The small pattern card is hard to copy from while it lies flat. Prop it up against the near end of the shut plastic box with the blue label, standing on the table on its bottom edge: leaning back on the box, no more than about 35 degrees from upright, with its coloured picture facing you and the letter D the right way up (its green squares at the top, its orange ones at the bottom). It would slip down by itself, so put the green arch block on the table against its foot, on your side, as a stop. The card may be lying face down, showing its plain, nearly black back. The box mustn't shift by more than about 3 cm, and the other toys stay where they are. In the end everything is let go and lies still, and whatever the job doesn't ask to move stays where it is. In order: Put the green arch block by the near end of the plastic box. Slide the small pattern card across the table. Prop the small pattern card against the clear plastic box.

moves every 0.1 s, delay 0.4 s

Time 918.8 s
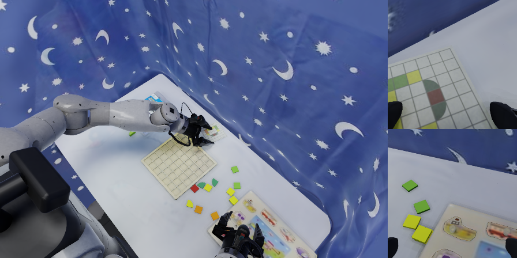C558 R534713295535558574589503455082e446703217 L517746390574567504504501400067e396676373

L498504497
L498504497
L498504497
L498504497
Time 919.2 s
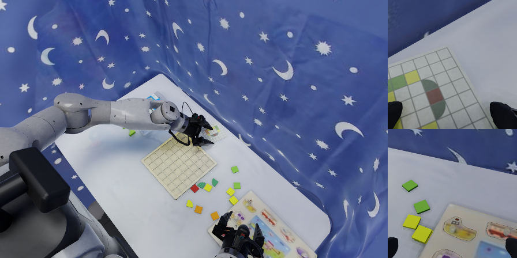C558 R534713295535558574589503455082e446703217 L517746390574567501501501400067e397675373

L498504497
L498504497
L498504497
L498504497
L498504497
L498504497
R500499502e501500500 L498504497
R500498508502499500500e502501502 L498504497
R500495517505498500500e505502504 L498504497
R500494524508497501500e508503505 L498504497
R499491531510496501500e511504507 L498504497
R498489537511495502500e513505509 L498504497
R497486542513495503500e516505511 L498504497
R497483545515495503500e517505512 L498504497
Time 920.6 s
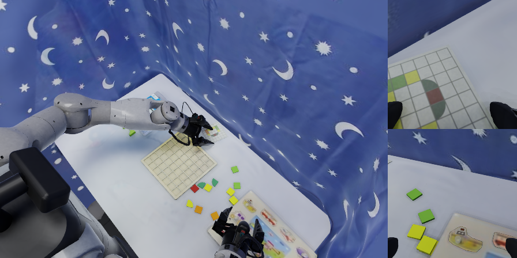C558 R534712298535555576590504456082e447703218 L517746390574567501501501400067e397675373

R495482548515495504500e519504513 L498504497
R494481550515495506500e521504514 L498504497
R493479551515495507500e523503516 L498504497
R493480551515496509500e524502516 L498504497
